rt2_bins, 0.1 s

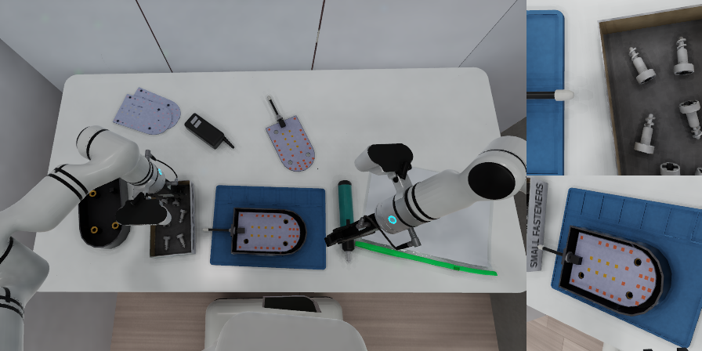R 232 -122 162, -18 46 -87, 24 -84 -49, 22. L 346 249 23, 0 -8 -100, -3 100 -8, 8. Camera 157 -2 852, 28 4 -96, 2 -100 -3

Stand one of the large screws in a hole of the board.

0 128 128 128 128 128 128 166 128 128 128 127 128 128 162
